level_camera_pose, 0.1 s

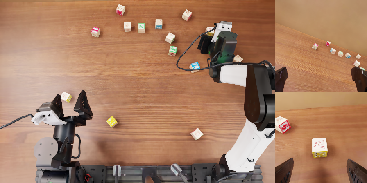R 304 734 472, 13 47 87, 99 0 -15, 74. L -216 605 177, 3 8 100, 93 -38 0, 95. Camera 787, -1 95 30, 100 1 0
R576684368513547587599500485074 L446651294503508600593462500095

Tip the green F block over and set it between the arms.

R575681370511544589599500488074
